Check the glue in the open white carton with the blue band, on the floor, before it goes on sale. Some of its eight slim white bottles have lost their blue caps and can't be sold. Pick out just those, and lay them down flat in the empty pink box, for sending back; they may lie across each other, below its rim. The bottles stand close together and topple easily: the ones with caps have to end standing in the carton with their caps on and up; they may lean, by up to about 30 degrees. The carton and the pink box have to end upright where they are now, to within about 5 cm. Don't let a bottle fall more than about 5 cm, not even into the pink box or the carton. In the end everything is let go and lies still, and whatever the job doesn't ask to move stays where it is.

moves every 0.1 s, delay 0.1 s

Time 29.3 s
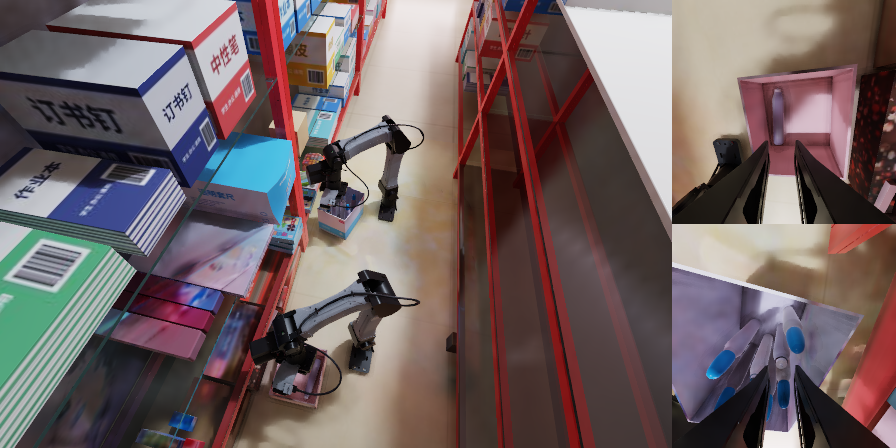C553 R497750464501600501403501525028 L474751302509597478405515527029

R505511501
R503511500
R504511501
R504510501
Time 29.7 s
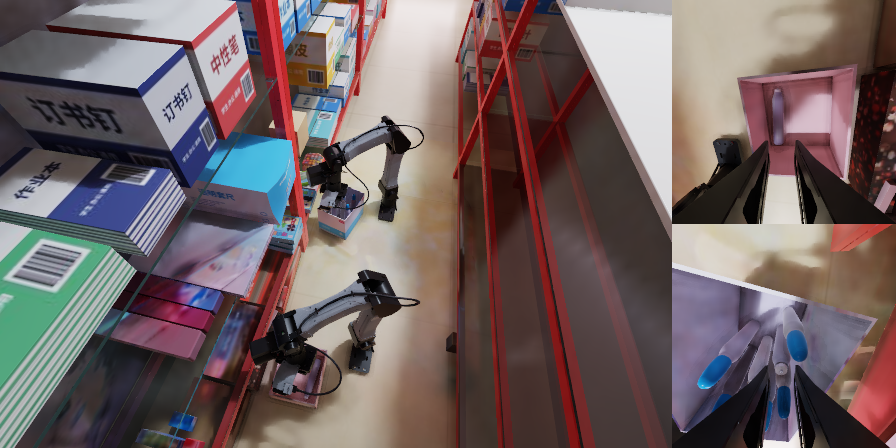C553 R497752464501600501403501526028 L474751302509597478405515527029

R504509501
R504508501500499499495
R504507501500499499495
R504507501500499499490
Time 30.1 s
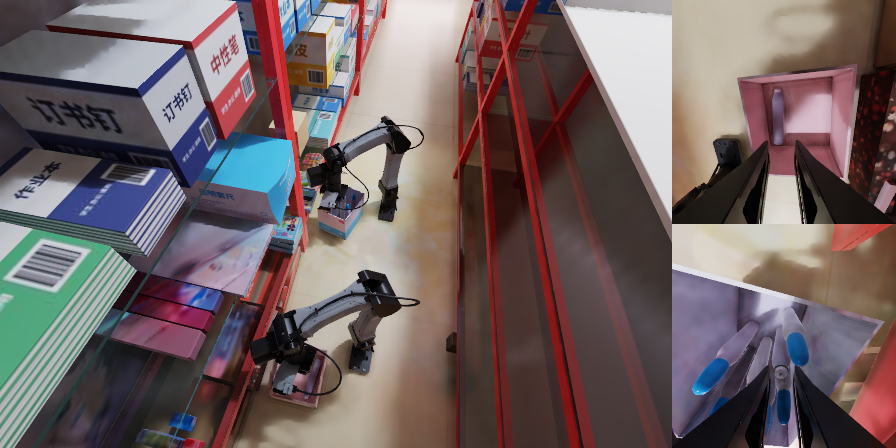C553 R497753464501600501403501526025 L474751302509597478405515527029

R504506501501499499490
R504506501501499499490
R503504501500500499492
R503504501501500499495
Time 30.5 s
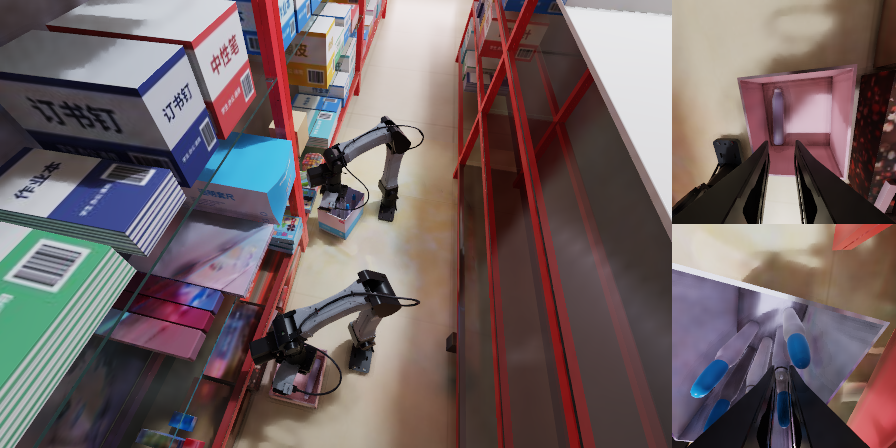C553 R497753464501600501403501526016 L474751302509597478405515527029

R503504501501500499495
R503504501501500498505
R503504500
R502504500
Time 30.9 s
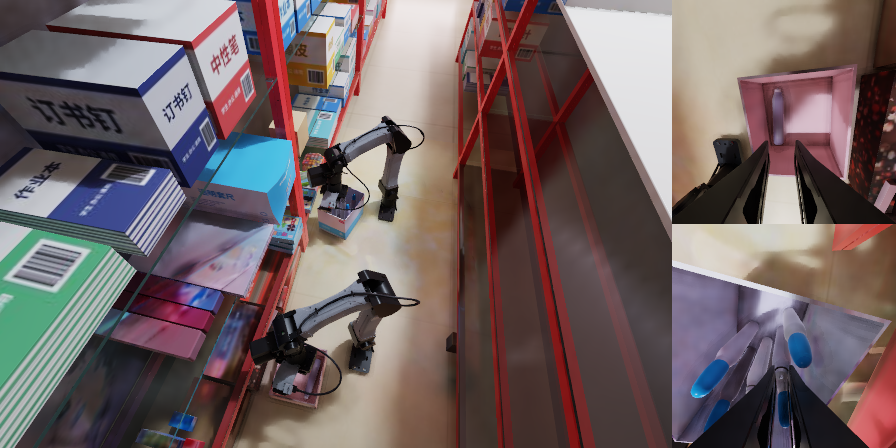C553 R497753464501600501403500526015 L474751302509597478405515527029

R502504500
R502504500
R502504500
R502504500
R502504500
R502504500
R502504500
R502504500
R502504500
R502504500
R502494500499499502500 L499497509500506501500
R501485500498500505500 L498494518499511502500
R503473501497500509500 L498491528498518503500
R503462501495500513500 L500491533498521502500
R506453502494500517500 L502493535498523501500
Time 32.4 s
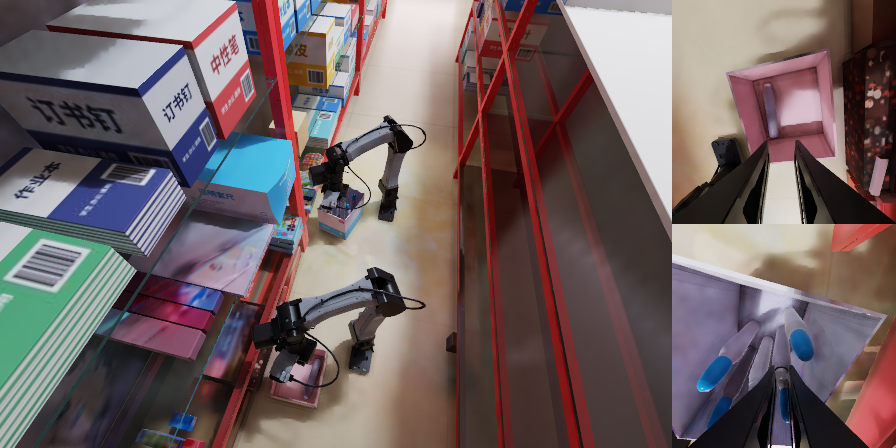C553 R499750464496600499403496526015 L472747311499597476410510543029

R508451502493499518500 L503495535497523501500
R509451503493499518500 L504496535497523500500
R509451503494500517500 L506496534497523500500
R508448503494500516500 L507496532497522500500
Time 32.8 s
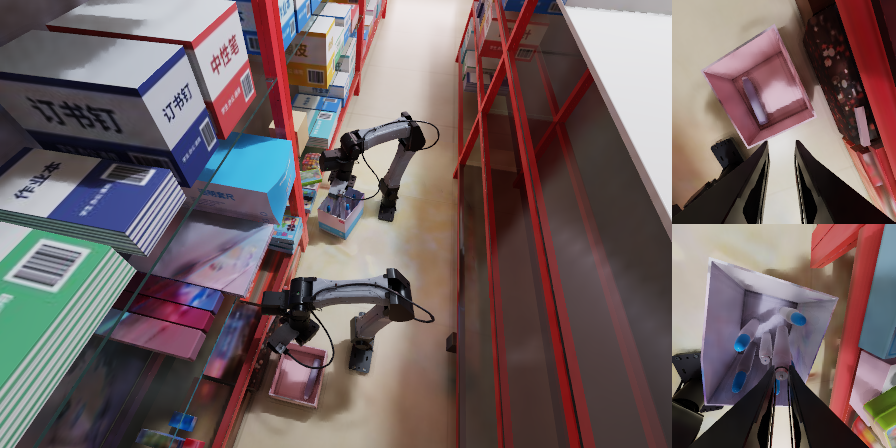C553 R502739466483598494405485526015 L471742322488596475423507564029

R505443502494500515500 L507495530497521501500
R500450500495500514500 L506498519497515500500
R499449498496499511500 L505497517497514500500
R500447498497499507500 L506496519497515501500
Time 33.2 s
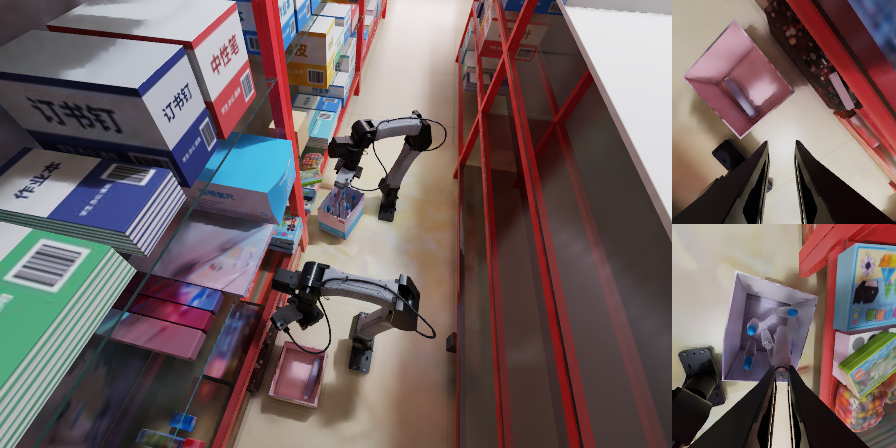C553 R505728467474596491406477527015 L473740333480595477439507579029

R497448497497499507500 L505495519498514502500
R498460486493498505500 L506491521498516503500
R503469476489496501500 L508489525498519503500
R506478468486495499500 L509486529499522504500
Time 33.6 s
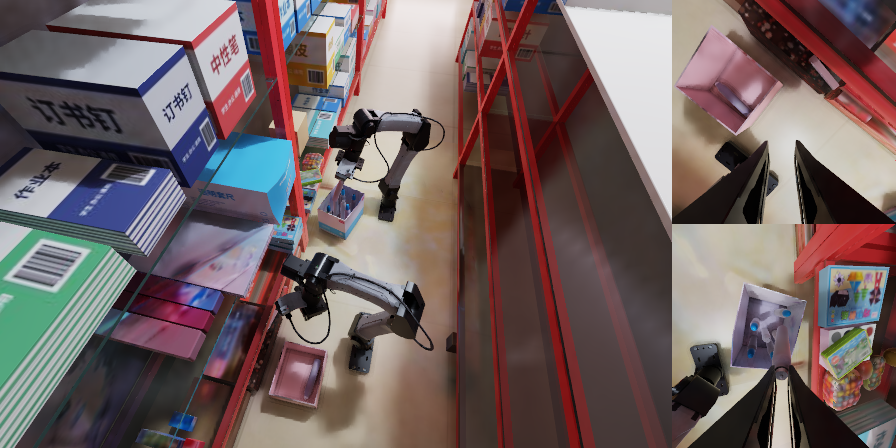C553 R506717465474596489406478526015 L476737340474594480455507589029

R507484464484496498500 L510485529499523505500
R509487462483496497500 L512486529499523505500
R508488461482496496500 L513487528499523505500
R508489461482496495500 L513487527499522505500
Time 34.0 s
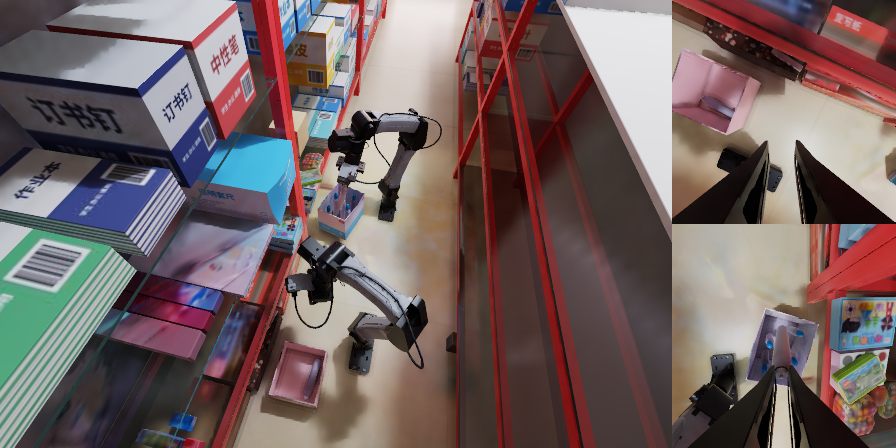C553 R508717455482595476403487522015 L480732351464593489482504598029

R509491461482496495500 L514487527499522505500
R510492461482496494500 L515488527500522505500
R512494461482496493500 L516489526500522505500
R512494461482495492500 L518489525500522505500
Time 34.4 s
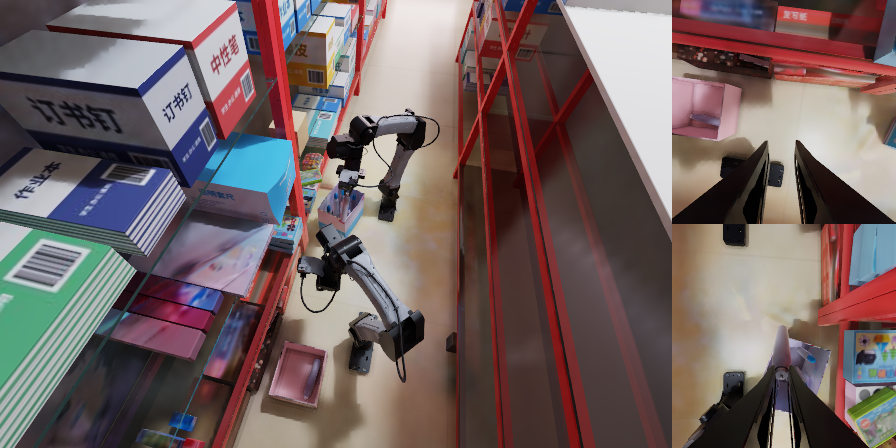C553 R510717444489592462402496519015 L487728361458591501509503600029

R512494462483495491500 L519490525500523505500
R512493462483495491500 L519490524501523505500
R513493462483495491500 L520491524501523506500
R514492462483495491500 L521491523502523506500
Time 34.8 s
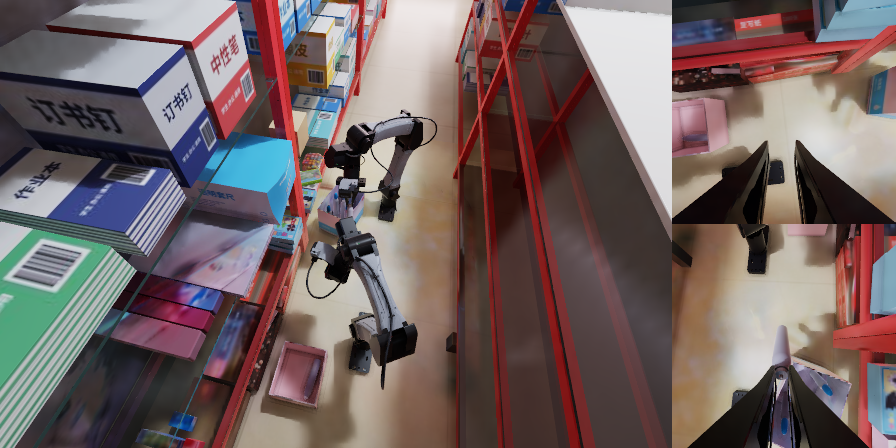C553 R512720433499586449401507513015 L494724369456589515535502593029

R514492463483495491500 L522492522503523505500
R514492463483495490500 L524493520503522505507
R514492463483494490500 L526494519503523505507
R515491463483494490500 L528495517504523505509
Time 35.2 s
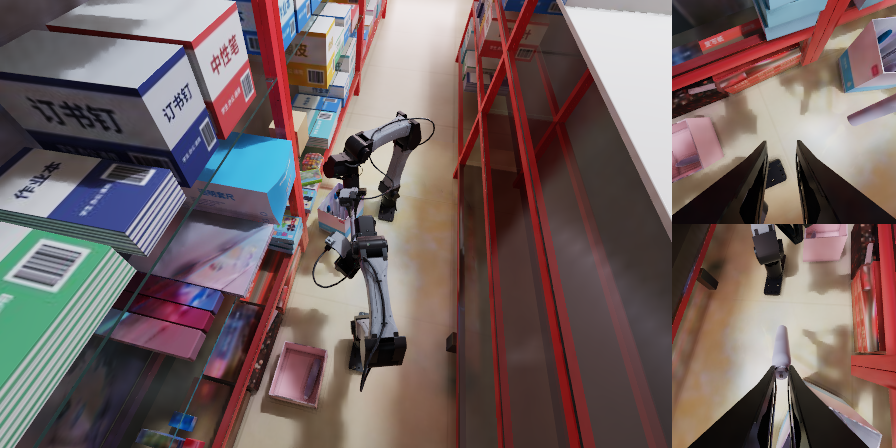C553 R515721421509577437402516506015 L503722376458586529560501580033

R515491464483494489500 L529497515504523504506
R516490465483494489500 L530500512503523504509
R516490466484494488500 L531503511502523505506
R516490466484494488500 L531507510501523505509
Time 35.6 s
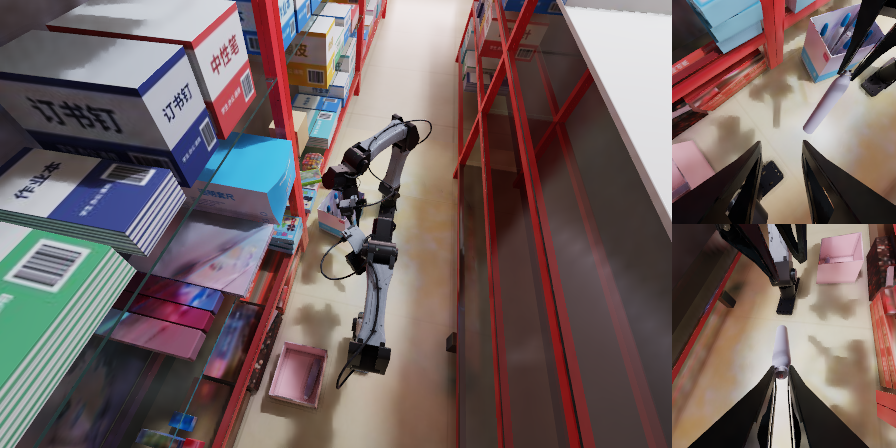C553 R517723410518566427403524497015 L515718380467582547579498561045

R516490466484494488500 L531509509501522505507
R513489478489495490500 L523517512500518505500
R511487490494497492500 L515522515499514505500
R506484496495498496500 L508524512497510505500
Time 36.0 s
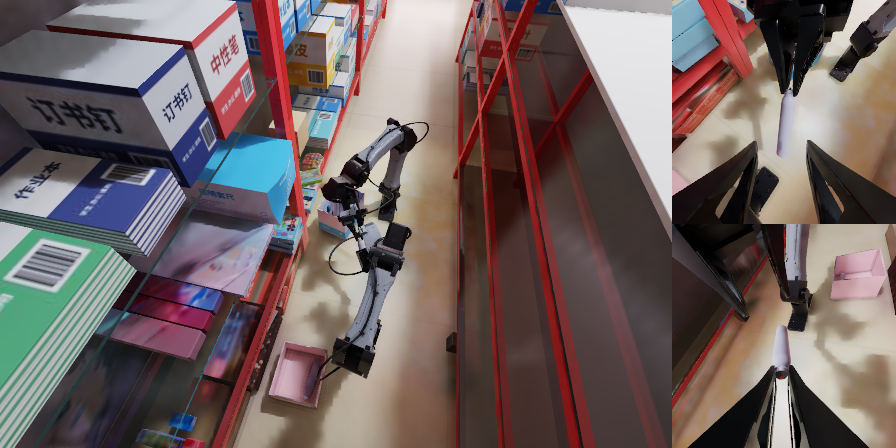C553 R520725401527555421406532490015 L524718384477577559591496541053

R505484497495498499500 L503524509496507504495
R504485497496498500500 L501524508495504503495
R503486497496498500500 L500523507495503502495
R502486497496499501500 L498522506495502501500
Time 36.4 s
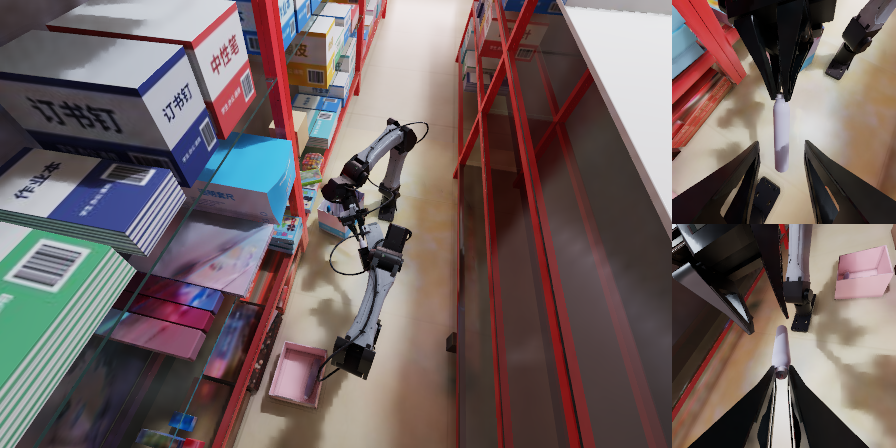C553 R521724400530553421407535489015 L526722388479576561594499534047

R501487498497499501500 L498521506496501501500
R500488498497500502500 L499521506495501500500
R499489498497500502500 L499521505495501500500
R499493499 L499521505495501500500
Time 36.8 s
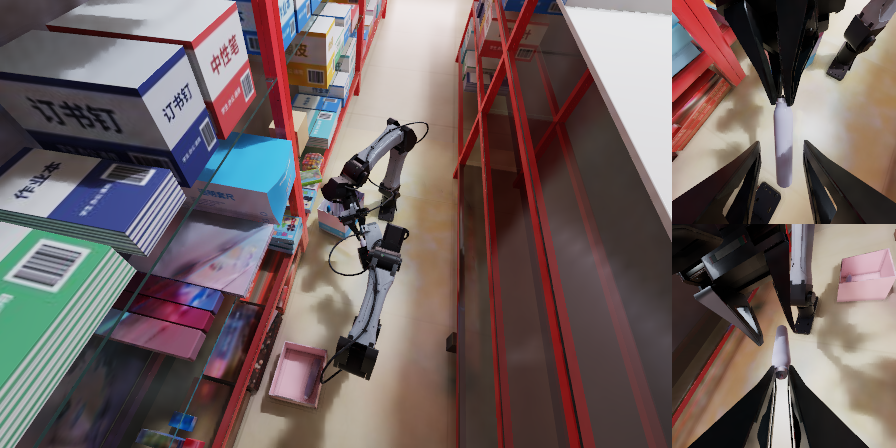C553 R522723400531552420407536488015 L525724389478576562594499534046

R499494500 L500520503495501500500
R499495500 L500517502495501500500
R499497500 L500515501496501500500
L500515502496501500500
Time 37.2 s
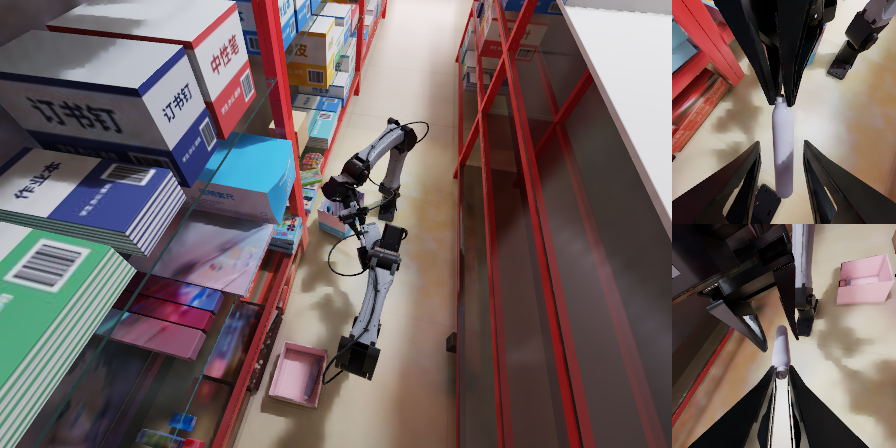C553 R521721400530551419407535487015 L525725390479576561594499534046

L500515501496500500500
L500515501496500500500
L500511500496500500500
L500506501
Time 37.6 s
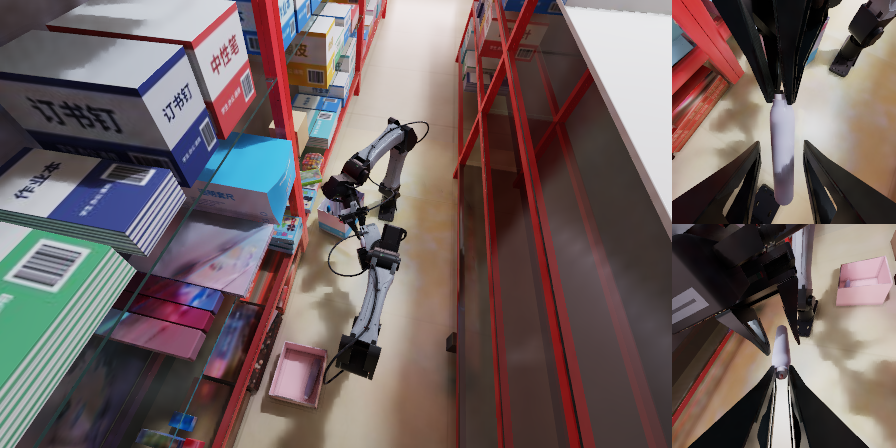C553 R521721399530551419407534487015 L525728390478577560594500534046

L500503501
hold
hold
hold
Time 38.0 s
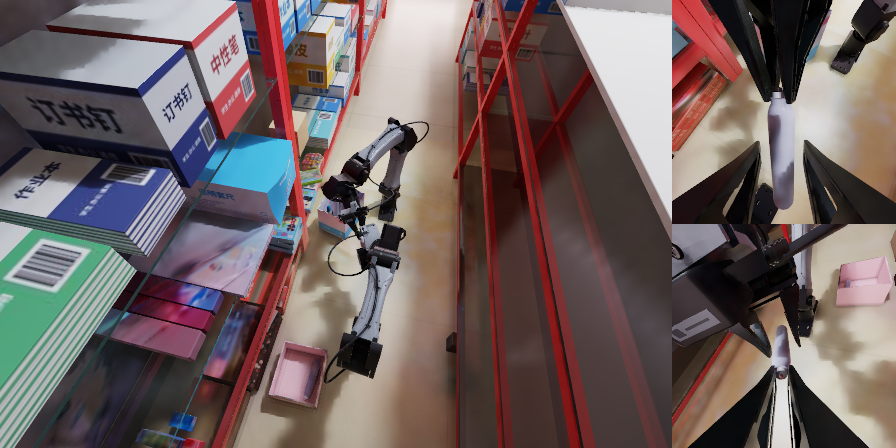C553 R521721399530551419407534487015 L525729390479578558594501534046

hold
L500500500500500500495
L500500500500500500495
L500500500500500500490
L500500500500500500490
L500500500500500500490
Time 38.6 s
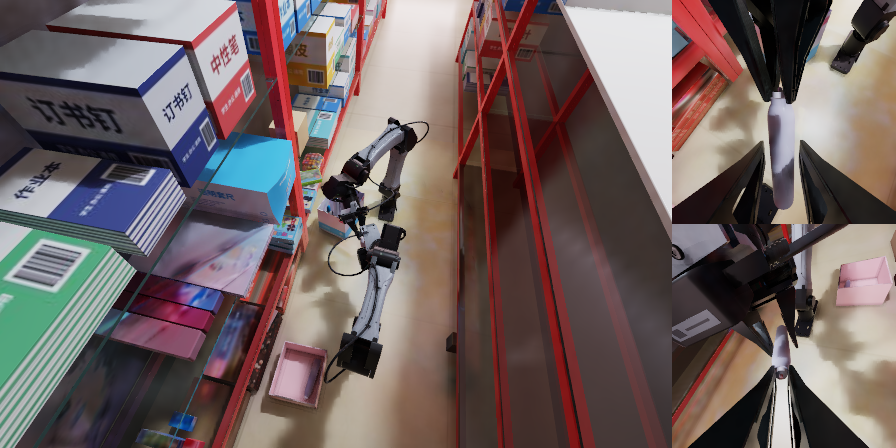C553 R521721399530551419407534487015 L525729390479578558594501534033

L500500500500500500490
L500500500500500500490
L500500500500500500490
L500500500500500500490
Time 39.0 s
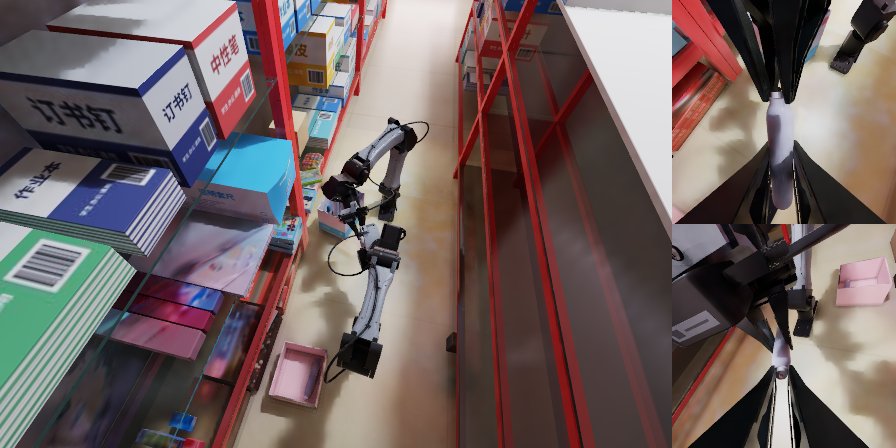C553 R521721399530551419407534487015 L525729390479578558594500533023

L500500500500500500495
L500500500500500500495
R500500501501500500514 L500500500500500500495
R500500502501500500512 L500500500500500500505
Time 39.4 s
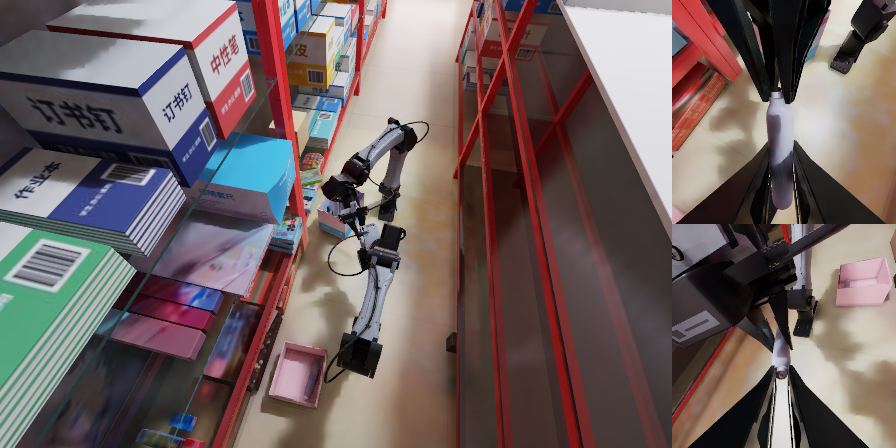C553 R521721399530551419407534487020 L525729390479578558594500533023

R499498505500500500507 L501505492
R498496507 L503509484500498500500
R497493512501499501500 L493510483500491498500
R493490517 L480505485501483497500
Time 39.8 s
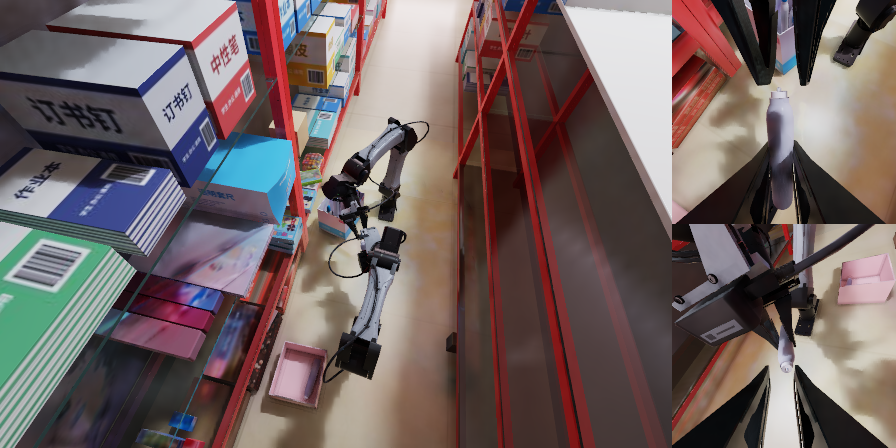C553 R522721401531551420408536487027 L525733388479580556594502533023

R491493519501497506500 L469503488501477496500
R492498519502495508500 L463504489500474496500
R492503519504493510500 L463504489499474496500
R491507520505492511500 L465504488499475495500
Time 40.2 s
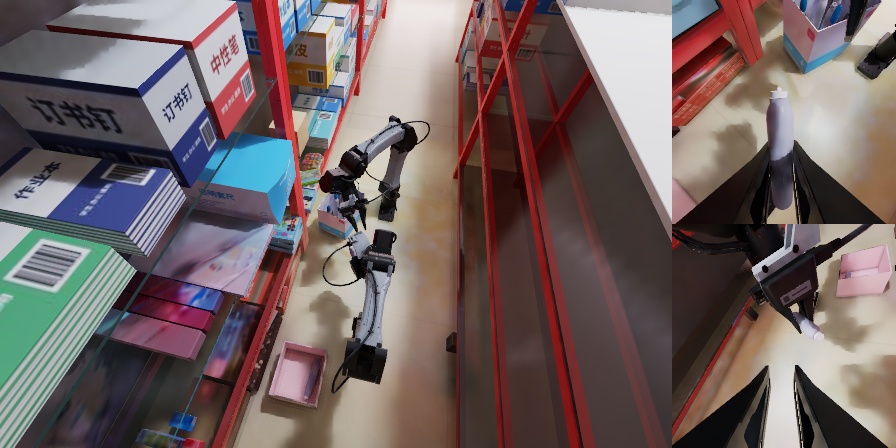C553 R521719407532555423408536487027 L516734385470581550584499554023

R489512520507492512500 L468505487499476494500
R487516521508492512500 L470505486499476493500
R487516521509492512500 L472505484499477493500
R487517522509491512500 L473505484499477493500
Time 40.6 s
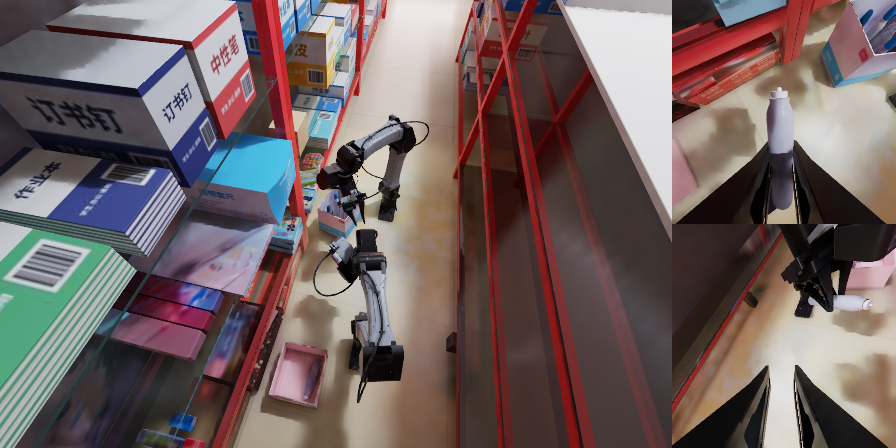C553 R520720414533562429406531483027 L503735380460583539566495575023

R487517523510491512500 L474504482500477493500
R487517524510491512500 L475504481501477493500
R487517524510491512500 L477503480502477493500
R488517525511491511500 L478503479502477493500
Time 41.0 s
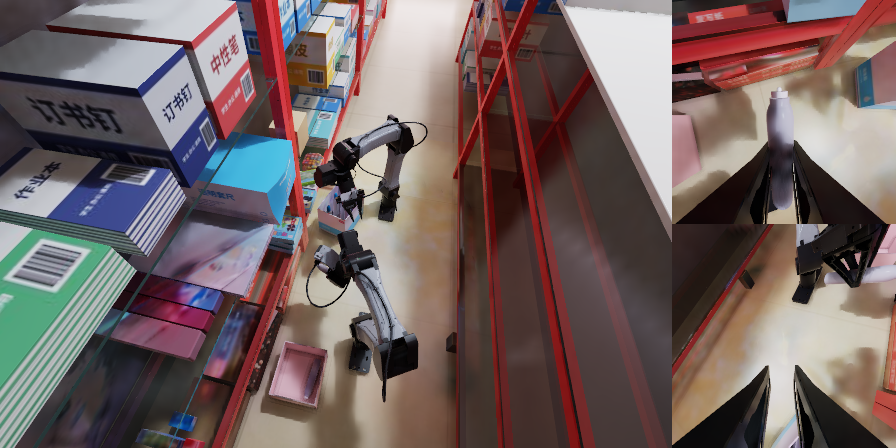C553 R518723422532571437405523478027 L492737373456586526540493592023

R488517525511491510500 L479503477502477493500
R489517526512491510500 L480503476502477493500
R489517526512492510500 L481503475503477493500
R489517527512492509500 L481503475503477493500
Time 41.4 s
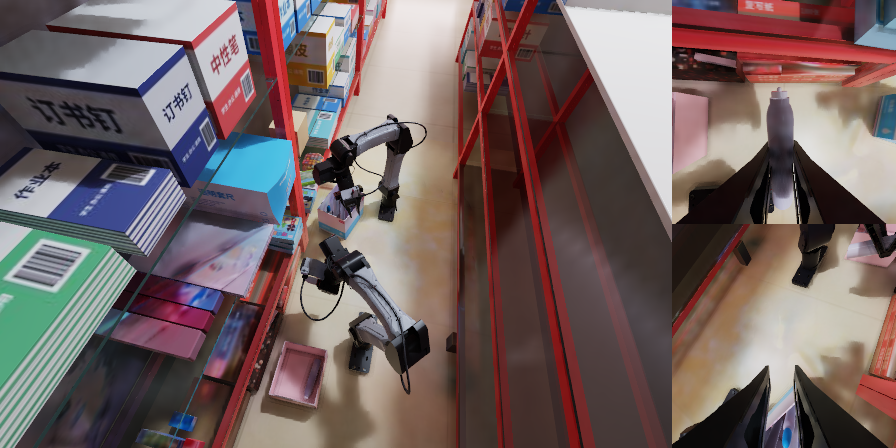C553 R516725428530578445405517473027 L485739366456588516516491598023

R490517528512492509500 L482502475504477494500
R491516529512491509500 L483502475504477494500
R492516529513491508500 L484502475505477495500
R493516530513491508500 L484501474505477495500
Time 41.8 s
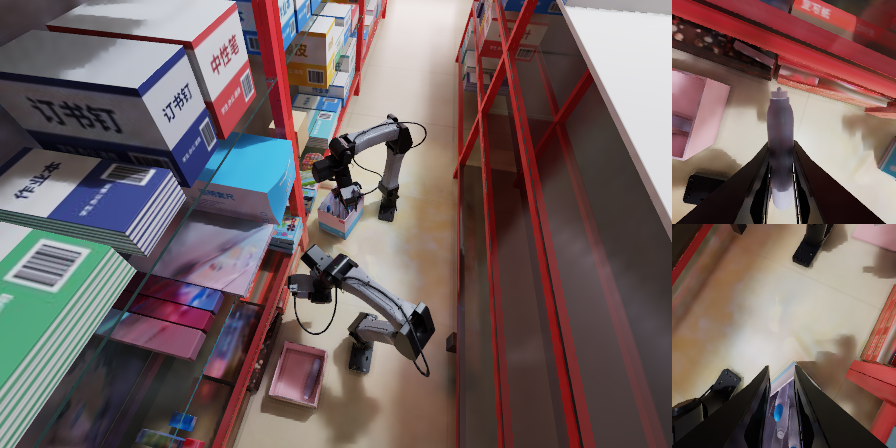C553 R514729436525586456406511467027 L477743355461592503485490598023

R493515531513491508500 L484501473506477496500
R494515532513491507500 L484501473506477496500
R496515533514491507500 L484500473506477498500
R497516533514491507500 L484500473507477498500
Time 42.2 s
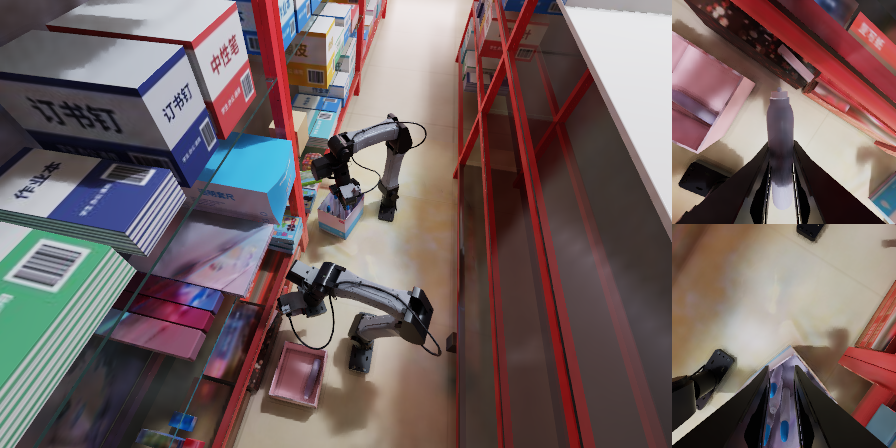C553 R511731442520591464408506462027 L473745345466594496461490591023

R499517534514492506500 L485499472507477499500
R498517534514492506500 L487500471507477499500
R498517534514492506500 L488499470507477500500
R498517534514491505500 L488500469507477501500
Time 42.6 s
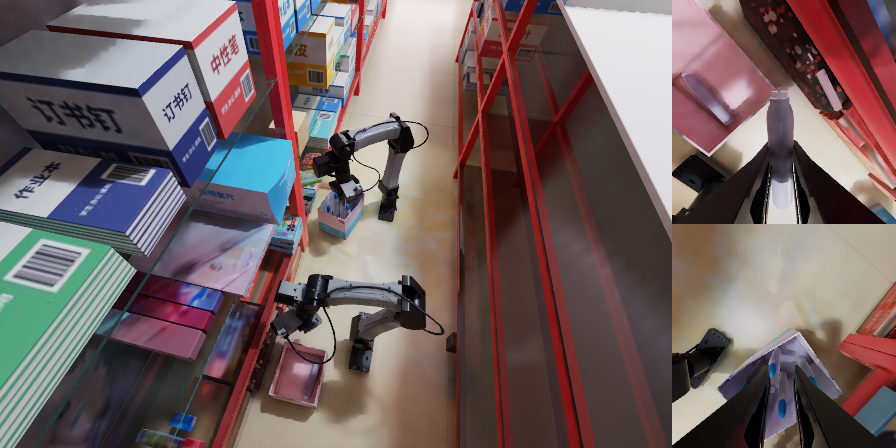C553 R510733449515596474410503457027 L469748333472596492437488577023

R497517533514491506500 L490500467507477501500
R496517533515491506500 L491501466506477501500
R497516532514492505500 L492501469506479501500
R497514530513493504500 L492499473505482501500
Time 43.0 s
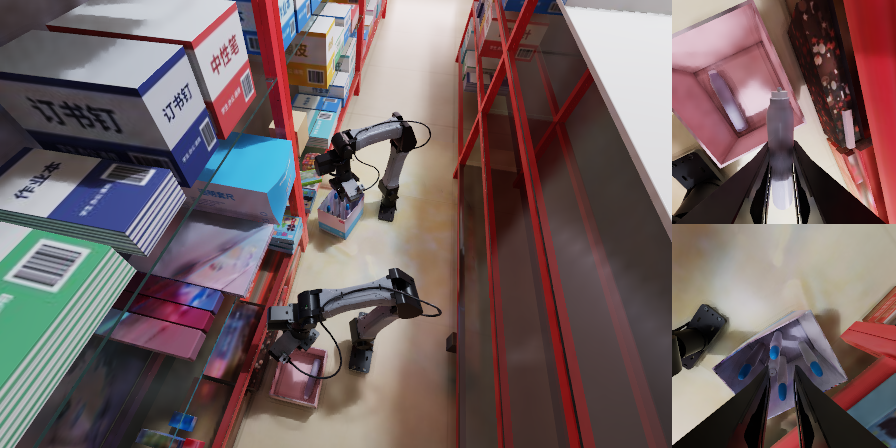C553 R509736457509598485413500451027 L468751320477597490419487557023

R498513527512493503500 L492497478505484502500
R500511521510495502500 L491494487503490503500
R500511519509496501500 L489491489503491505500
R500511517508496501500 L489491489502492505500
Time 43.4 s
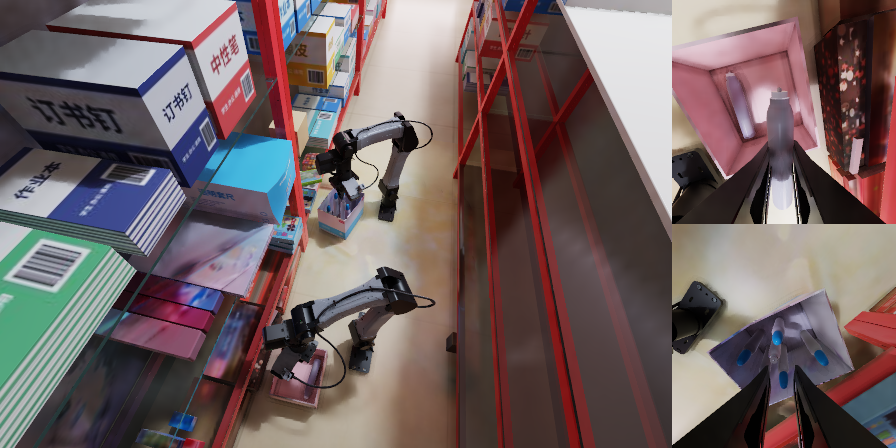C553 R507738461504600492415499447027 L468754313482598490411488543023

R501511517508496500500 L489491487502491504500
R502510516508497500500 L490491489502492504500
R502509516507497500500 L490491490501493504500
R501509515507498499500 L490490491501494504500
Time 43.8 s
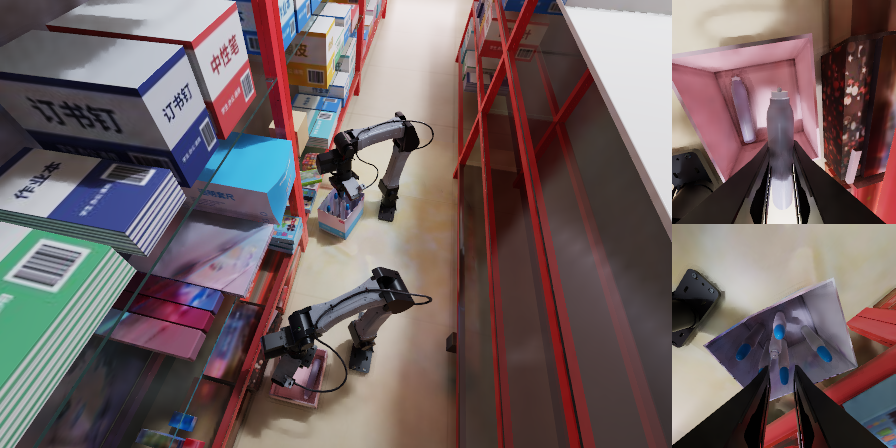C553 R507738464502600495417498445027 L468755310483598491407487536023

R501509515507497499500 L490490491501494504500
R501510514507497499500 L490491491501494504500
R502510513506498499500 L490490493501495504500
R503508512506499498500 L489489496500497504500
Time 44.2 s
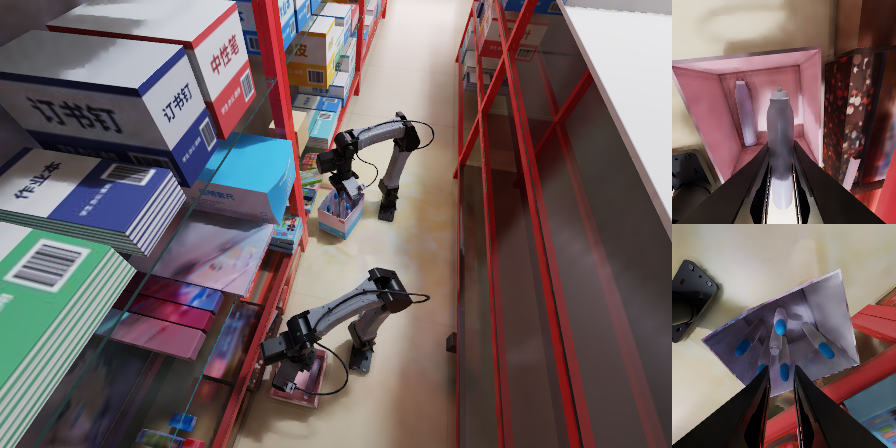C553 R506739465500600497418498443027 L468755307484598491406488531023

R503508511505499498500 L489489497500498505500
R503508510505499498500 L490489498500498504500
R503508510505499498500 L491489498500498504500
R502506508504499498500 L491489498500498504500
